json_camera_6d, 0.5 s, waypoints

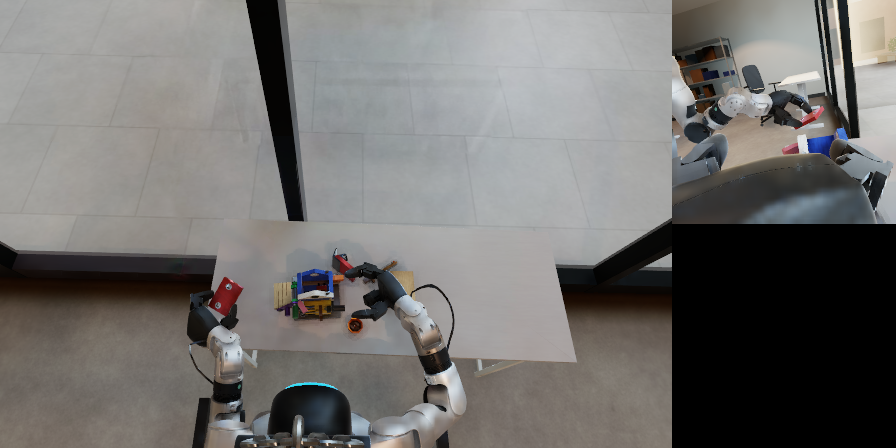R 36 155 931, -99 7 -11, -13 -78 62, 92, tips -25 30 129, -30 134 124, -51 43 53. L -285 191 1004, 27 -45 85, -87 -49 2, 53, tips 21 48 129, 19 105 127, 47 33 51. Camera 1110, 2 -45 -89
{"right": {"position": [0.036, 0.155, 0.931], "rotation": [0.043, -0.625, -0.779, -0.125, -0.777, 0.617], "gripper": 0.092, "thumb": [-0.025, 0.030, 0.129], "index": [-0.030, 0.134, 0.124], "middle": [-0.051, 0.043, 0.053]}, "left": {"position": [-0.285, 0.191, 1.004], "rotation": [-0.402, 0.747, 0.529, -0.874, -0.486, 0.022], "gripper": 0.053, "thumb": [0.021, 0.048, 0.129], "index": [0.019, 0.105, 0.127], "middle": [0.047, 0.033, 0.051]}}

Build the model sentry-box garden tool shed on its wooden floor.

{"right": {"position": [-0.010, 0.147, 0.897], "rotation": [0.327, -0.834, -0.443, -0.484, -0.551, 0.680], "gripper": 0.098, "thumb": [-0.024, 0.030, 0.129], "index": [-0.030, 0.134, 0.124], "middle": [-0.051, 0.043, 0.053]}, "left": {"position": [-0.224, 0.168, 0.944], "rotation": [-0.485, 0.241, 0.841, -0.614, -0.778, -0.132], "gripper": 0.008, "thumb": [0.021, 0.047, 0.129], "index": [0.019, 0.105, 0.127], "middle": [0.047, 0.033, 0.051]}}
